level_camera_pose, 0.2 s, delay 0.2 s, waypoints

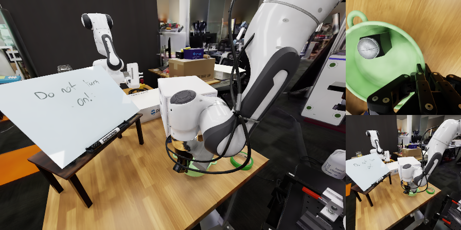R 42 473 376, 6 99 12, -58 13 -80, 8. Camera 532, -1 50 87, 100 2 0
R510618344506599512442513420008

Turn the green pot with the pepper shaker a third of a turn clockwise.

R512616343508599511442514420000
